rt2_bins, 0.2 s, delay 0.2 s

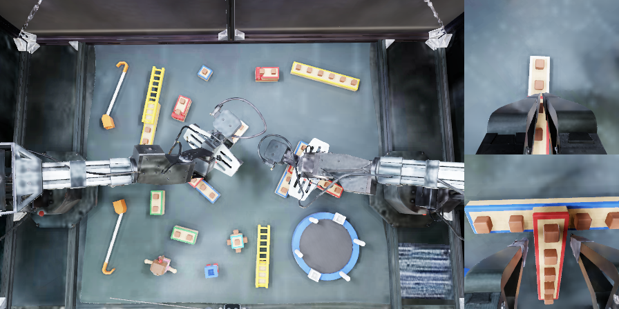R 45 -185 32, 1 0 -100, 89 -45 1, 43. L 127 11 71, 41 -38 -83, -63 -78 4, 0. Camera 0 -7 853, 11 1 -99, 0 -100 -1

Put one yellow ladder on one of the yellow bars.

0 128 128 138 128 128 128 69 128 128 128 128 128 128 255
